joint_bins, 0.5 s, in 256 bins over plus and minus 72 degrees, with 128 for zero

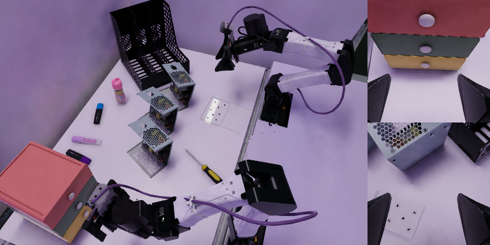R joints -9 40 35 -21 -24 -3, 266 -277 188, 87 28 -40, 25 -96 -13, 82. L joints 27 83 45 22 29 5, 413 425 182, 97 -5 -23, -4 -100 4, 82. Camera 84 595 942, 21 -57 -80, -94 -35 0

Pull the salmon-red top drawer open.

128 128 128 128 128 128 255 128 128 129 127 128 128 255
